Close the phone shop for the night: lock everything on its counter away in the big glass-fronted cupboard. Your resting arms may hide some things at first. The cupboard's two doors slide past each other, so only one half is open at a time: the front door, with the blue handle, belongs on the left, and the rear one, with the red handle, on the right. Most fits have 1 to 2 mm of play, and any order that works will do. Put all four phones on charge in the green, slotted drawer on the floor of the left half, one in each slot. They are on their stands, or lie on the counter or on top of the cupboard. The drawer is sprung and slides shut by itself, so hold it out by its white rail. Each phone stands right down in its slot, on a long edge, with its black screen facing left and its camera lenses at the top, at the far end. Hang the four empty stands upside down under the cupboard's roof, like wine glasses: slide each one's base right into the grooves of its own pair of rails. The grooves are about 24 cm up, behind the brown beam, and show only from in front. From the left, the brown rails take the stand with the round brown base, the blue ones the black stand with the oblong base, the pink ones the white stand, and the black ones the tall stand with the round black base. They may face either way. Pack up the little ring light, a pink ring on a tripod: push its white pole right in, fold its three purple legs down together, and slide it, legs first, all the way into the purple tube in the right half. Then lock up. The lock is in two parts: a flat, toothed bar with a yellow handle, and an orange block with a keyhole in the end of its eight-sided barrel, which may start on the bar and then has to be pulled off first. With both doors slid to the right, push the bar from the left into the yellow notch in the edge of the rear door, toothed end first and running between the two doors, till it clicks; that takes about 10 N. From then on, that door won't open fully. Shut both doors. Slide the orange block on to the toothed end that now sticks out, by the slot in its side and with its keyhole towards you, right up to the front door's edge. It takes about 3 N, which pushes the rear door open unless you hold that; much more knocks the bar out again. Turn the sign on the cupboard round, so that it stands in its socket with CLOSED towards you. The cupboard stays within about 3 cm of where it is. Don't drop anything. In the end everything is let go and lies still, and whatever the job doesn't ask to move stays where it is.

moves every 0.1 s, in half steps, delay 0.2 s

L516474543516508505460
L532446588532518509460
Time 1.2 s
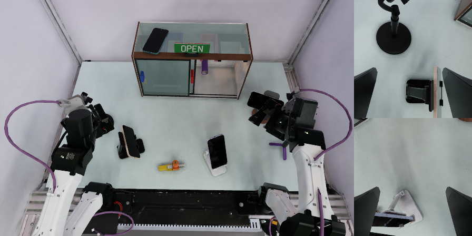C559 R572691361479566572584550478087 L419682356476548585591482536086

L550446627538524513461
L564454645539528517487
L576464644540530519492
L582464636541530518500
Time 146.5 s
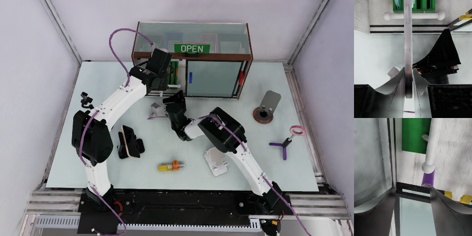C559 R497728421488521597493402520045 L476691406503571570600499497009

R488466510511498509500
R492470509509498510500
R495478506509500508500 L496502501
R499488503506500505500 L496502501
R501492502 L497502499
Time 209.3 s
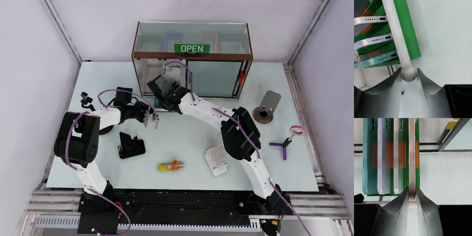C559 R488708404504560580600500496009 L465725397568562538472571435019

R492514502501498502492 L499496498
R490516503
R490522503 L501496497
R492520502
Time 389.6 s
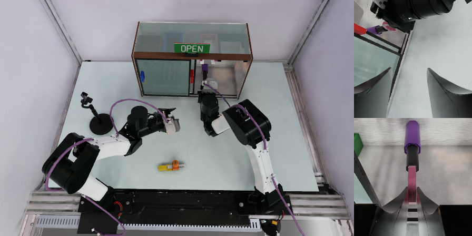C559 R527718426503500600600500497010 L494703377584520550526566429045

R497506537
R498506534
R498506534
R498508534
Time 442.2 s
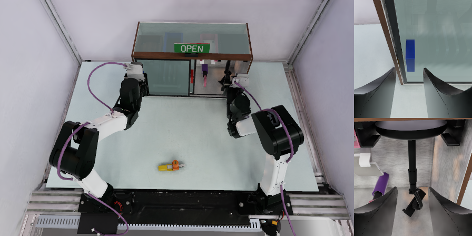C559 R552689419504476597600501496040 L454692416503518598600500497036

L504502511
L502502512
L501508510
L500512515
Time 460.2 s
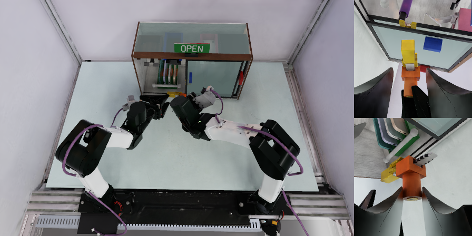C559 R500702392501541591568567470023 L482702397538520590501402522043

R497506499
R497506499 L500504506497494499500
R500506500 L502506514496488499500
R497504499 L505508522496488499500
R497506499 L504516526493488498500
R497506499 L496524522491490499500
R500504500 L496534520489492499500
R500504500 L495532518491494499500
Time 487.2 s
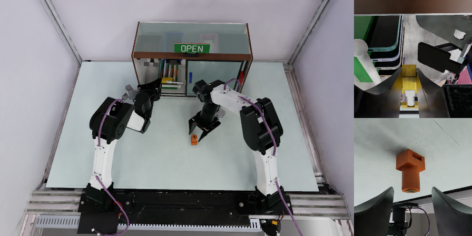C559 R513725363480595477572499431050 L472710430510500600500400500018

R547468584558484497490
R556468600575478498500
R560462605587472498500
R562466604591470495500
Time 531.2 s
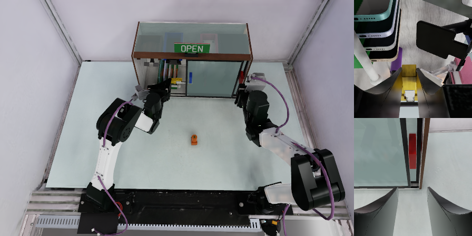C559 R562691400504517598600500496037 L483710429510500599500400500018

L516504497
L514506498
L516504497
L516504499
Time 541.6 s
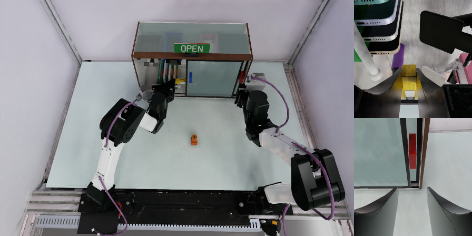C559 R562691400504517598600500496037 L487711429509502600501400502018

L450472493509504495490
L453466492509504495490
L459462490509504495490
L472460490509504495490
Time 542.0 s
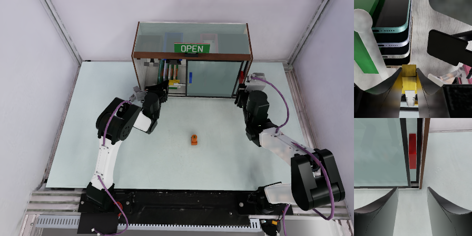C559 R562691400504517598600500496037 L479714430509504600501400504018

L476456489511504495490
L476452491511504495490
L472452490511502495490
L466452492511502495490
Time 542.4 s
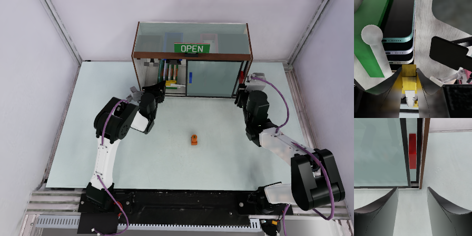C559 R562691400504517598600500496037 L476715430510505599502400505018

L466452492511500495490
L474454489511502495490
L480454490511502495490
L486454488511502495490
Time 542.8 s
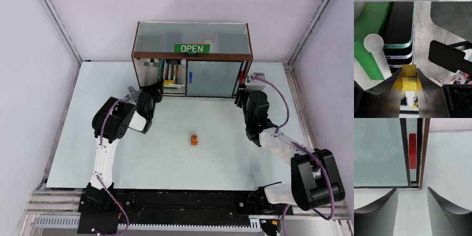C559 R562691400504517598600500496037 L473715431509505599501400505018

L486454490511502495490
L486454490511502495490
L486456490511502495490
L487458492509500495490
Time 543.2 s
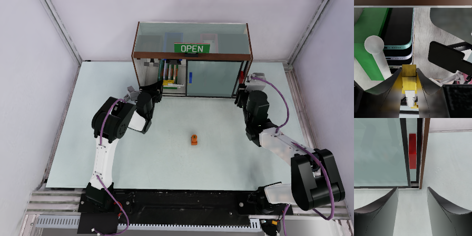C559 R562691400504517598600500496037 L473715430510505599501400504018

L491468497508500498490
L497486497
L501504497
L499514498
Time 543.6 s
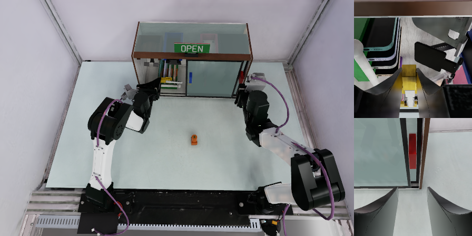C559 R562691400504517598600500496037 L471708430510499599499400499018

L500514500
L500512500
L500512500
L500512500
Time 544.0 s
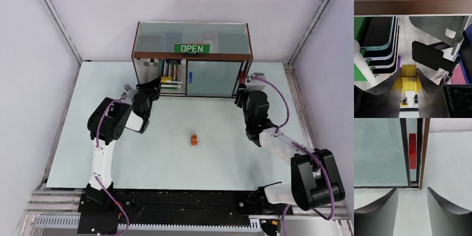C559 R562691400504517598600500496037 L471708429511499599499400499018

L500510500
L500510500
L500510500
L500510500
L500510500
L500510500
L500510500
L500510500
L500508500
L500508500
L500508500
L500506500
L500506500
L504506501
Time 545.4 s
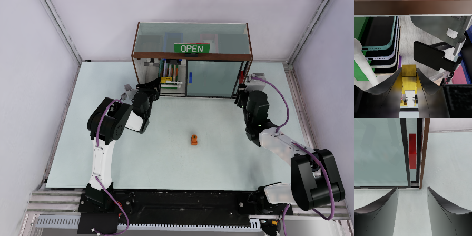C559 R562691400504517598600500496037 L471708429511499599499400499018

L509506503
L516508503500498500490
L518506505
L514500506
L514492506
L513484507
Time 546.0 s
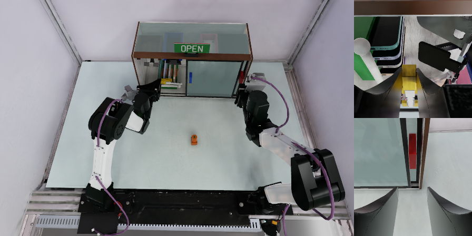C559 R562691400504517598600500496037 L471711429510501599500400501018

L509484508
L509482508
L509482508
L511484507
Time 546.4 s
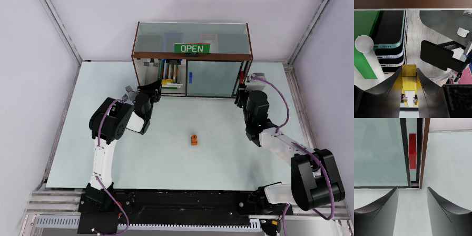C559 R562691400504517598600500496037 L472712429510502599500400502018

L508486506
L503492503
hold
hold
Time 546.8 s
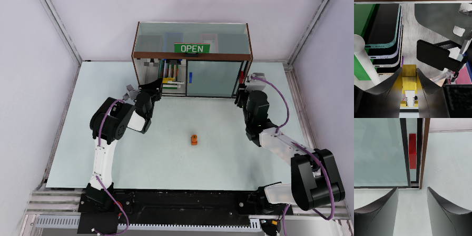C559 R562691400504517598600500496037 L473710430510500600499400500018

hold
L504500501
L511500501
L516502499
L520502498499500498490
L518500497
L516500497
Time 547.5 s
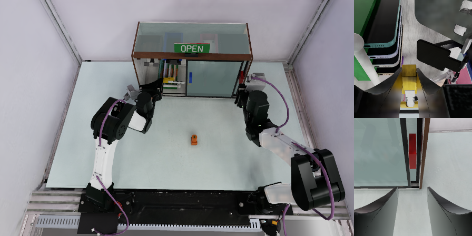C559 R562691400504517598600500496037 L474710430509500600499400500018

L514502498
L516504497
L520506498
L520506498
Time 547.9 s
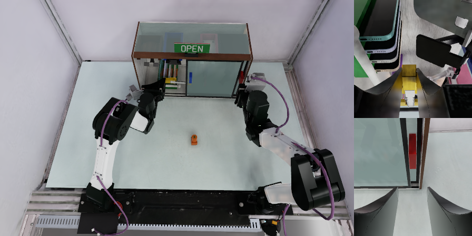C559 R562691400504517598600500496037 L477710430509499600499400499018

L518506498
L516504497
L516506499
L516506499
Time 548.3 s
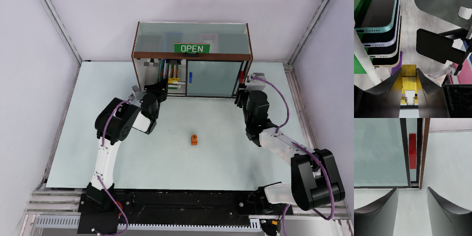C559 R562691400504517598600500496037 L480710429509499600499400499018

L518506498
L520508496
L518508497
L518508498
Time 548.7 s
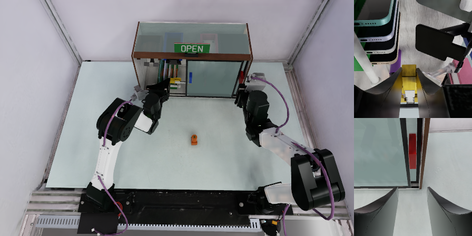C559 R562691400504517598600500496037 L482710429509498600499400498018

L518508498
L516508499
L518508498
L520510498
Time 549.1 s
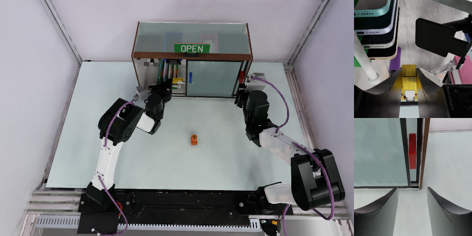C559 R562691400504517598600500496037 L485709429509498600499400498018

L518508498
L518510498
L518510498
L516508499
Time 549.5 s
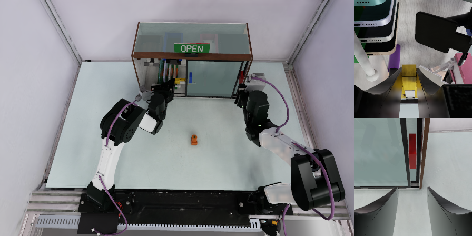C559 R562691400504517598600500496037 L488709429509498600499400498018

L518508497
L518508497
L520508496
L518508497
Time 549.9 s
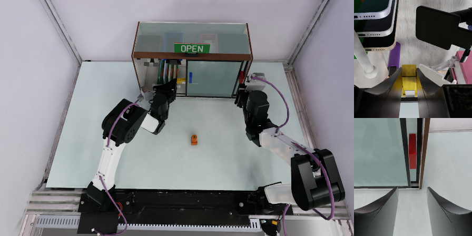C559 R562691400504517598600500496037 L490710429509498600499400498018

L500500500500500500490
L500500500
hold
hold
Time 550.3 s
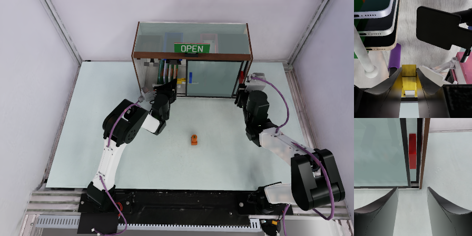C559 R562691400504517598600500496037 L490710428507499600499400499018

L506502498498504501490
L508504498496508501490
L508508498496506501490
L508512500496506501490
L510514499496506501490
L510516499496506501490
L514510498498506501490
L516504499496506501490
L516504499496506501490
L516504499496506501490
L516504499496506501490
L516504499496506501490
L516504499496506501490
L516504499496506501490
L516504499496506501490
L516504497496506501490
L508502500496506501490
L502502499496506501490
L506498498496506501490
L508496498496506501490
L508490498496506501490
L510486497496506501490
L510484497496506501490
L512482498496506501490
L514488498496506501490
L516494497496506501490
L516498497496506501490
L516498497496506501490
L516496497496506501490
L516496497496506501490
L516496497496506501490
L516496497496506501490
L516496497496506501490
L516496497496506501490
L516496497496506501490
L508498498496506501490
L501502497496506501490
L506498498496506501490
L508496498496506501490
L508490498496506501490
L510486497496506501490
L510482497496506501490
L510476497496506501490
L511480496496506501490
L512484498498506501490
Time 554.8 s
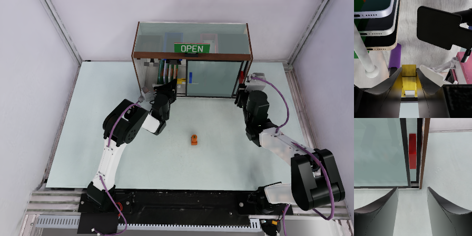C559 R562691400504517598600500496037 L490710429507499600499400499018

L514490498498506501490
L516494497498506501490
L516498497498506501490
L516496497498506501490
L516496497498506501490
L516496497498506501490
L516496497498506501490
L516496497498506501490
L516496497498506501490
L516498497498506501490
L516496497498506501490
L510498497498506501490
L501500497498506501490
L506498498498506501490
L510494497498506501490
L510490497498506501490
L510486497498506501490
L510482497498506501490
L510476497498506501490
L510472497498506501490
L511468496498506501490
L511474496498506501490
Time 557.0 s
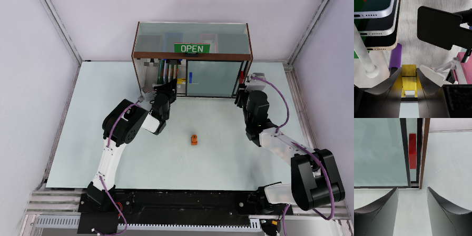C559 R562691400504517598600500496037 L490710429507499600499400499018

L513480496499506498490
L514484498499506498490
L514488498501506497490
L516494497501506497490
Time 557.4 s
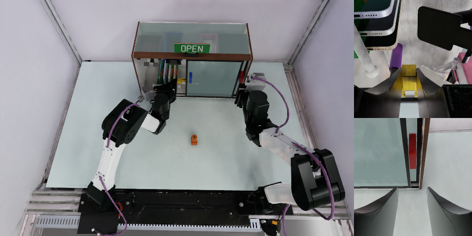C559 R562691400504517598600500496037 L490710429507500600500400500018

L516498497501506497490
L516498497501506497490
L516496497501506497490
L516498497501506497490
L516496497501506497490
L516496497501506497490
L516498497501506497490
L516496497501506497490
L516496497501506497490
L501498497501506497490
L487500500501506497490
L475500500501506497490
L464500499501508497490
L455502495501506497490
L444502495
L439496494
L444486495
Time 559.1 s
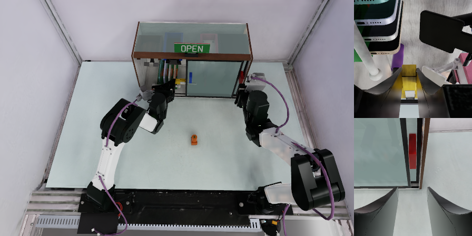C559 R562691400504517598600500496037 L487711429509501600500400501018

L448478493505502496490
L453472492507502496490
L462468491507504496490
L472462490509504495490
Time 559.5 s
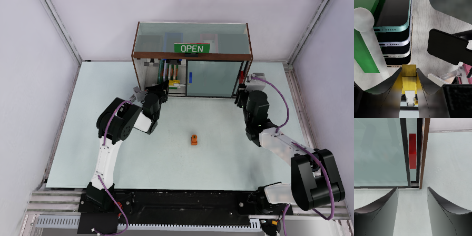C559 R562691400504517598600500496037 L479715430509504600501400504018

L474458491509502495490
L474454491511502495490
L472454490511502495490
L468454491511500495490
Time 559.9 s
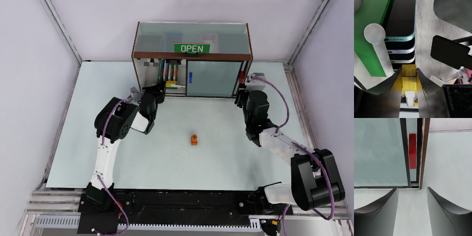C559 R562691400504517598600500496037 L476716430510505599501400505018

L466454492511500495490
L474452491511500495490
L480452490511500495490
L484452490511500495490
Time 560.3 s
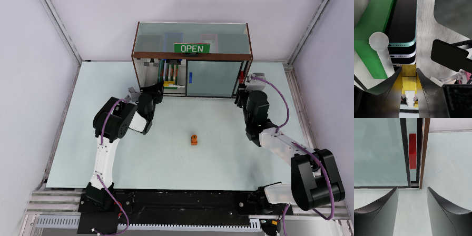C559 R562691400504517598600500496037 L474716430510505599501400505018

L486452490511500495490
L486454490511500495490
L486454490509500495490
L487456493509500495490
L491468497507500496490
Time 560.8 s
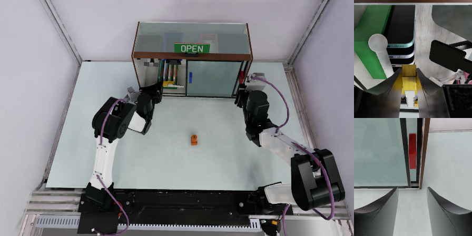C559 R562691400504517598600500496037 L473715430510504599501400504018

L496488499
L499510498
L501516497
L502516499
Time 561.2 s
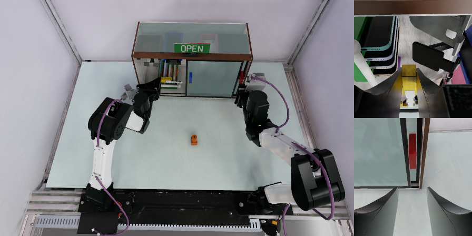C559 R562691400504517598600500496037 L471708429510498599499400498018

L502514499
L502512499
L502512499
L500514500
L500512500
L500512500
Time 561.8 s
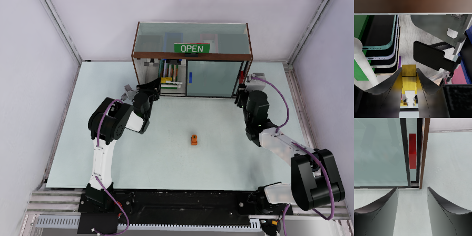C559 R562691400504517598600500496037 L471709429510499599498400499018

L500512500
L500512500
L500512500
L500512500
L500510500
L500510500
L500508500
L500508500
L500504500
